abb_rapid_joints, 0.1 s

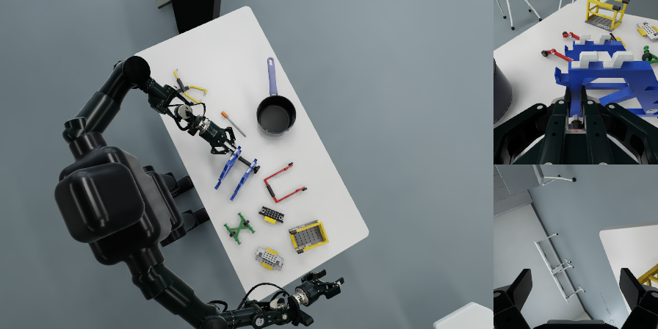R joints 22 -45 64 45 -4 17 -9, 510 -560 176, 91 -5 -42, -37 40 -84, 88. L joints -65 27 17 -83 -79 -11 1, 403 40 126, 42 -76 -49, -88 -48 0, 14. Camera 320 -207 1512, 7 13 -99, 88 -47 0
T_ROB_R: MoveAbsJ [22.1,-45.0,64.2,44.5,-3.9,16.9,-9.4], vmax, fine, tool0;
T_ROB_R: g_MoveTo 88.2;
T_ROB_L: MoveAbsJ [-64.7,27.4,17.0,-82.8,-78.8,-11.3,1.4], vmax, fine, tool0;
T_ROB_L: g_MoveTo 14.1;

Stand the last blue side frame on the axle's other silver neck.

T_ROB_L: MoveAbsJ [-64.6,27.2,17.1,-82.3,-78.7,-11.3,1.8], vmax, fine, tool0;
T_ROB_L: g_MoveTo 0.0;
